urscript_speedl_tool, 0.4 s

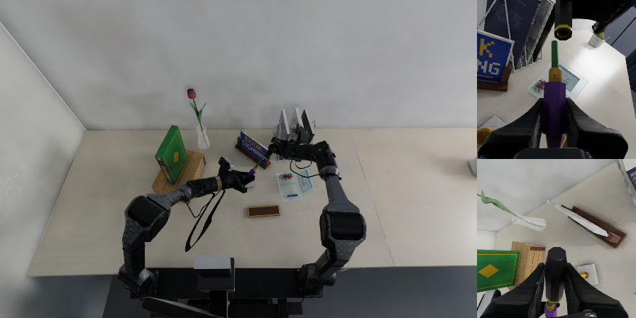R 149 801 548, -59 63 51, 70 71 -6, 22. L 55 881 465, 88 30 37, 47 -45 -76, 22. Camera 1043, 1 85 53, 100 -1 0

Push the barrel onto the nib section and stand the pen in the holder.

speedl(in_tool([0.005, 0.000, 0.001, 0.01, -0.01, 0.00]), a=5) # right
rq_move(255) # right
speedl(in_tool([0.000, 0.000, 0.000, 0.00, 0.00, 0.00]), a=5) # left
rq_move(255) # left
